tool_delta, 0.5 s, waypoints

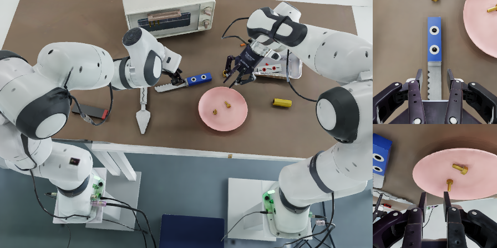R 186 1021 599, -51 78 -37, 70 13 -70, 26. L -3 1050 642, 43 89 13, 27 1 -96, 43. Camera 1111, 2 92 38, 100 -2 0

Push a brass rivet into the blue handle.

R484529514497539435501 L500500500500500500501
